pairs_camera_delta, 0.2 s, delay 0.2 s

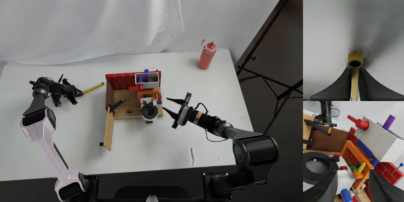R 71 14 820, -85 -40 34, 40 -91 -7, 39. L -404 -41 1043, 44 13 89, -50 -79 36, 8. Camera 940, -1 -42 -91

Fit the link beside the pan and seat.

R: position x=+0 y=+0 z=+0 grip=+1 | L: position x=+0 y=-13 z=-29 rotation rx=-0.1 ry=+0.0 rz=+0.0 grip=-8
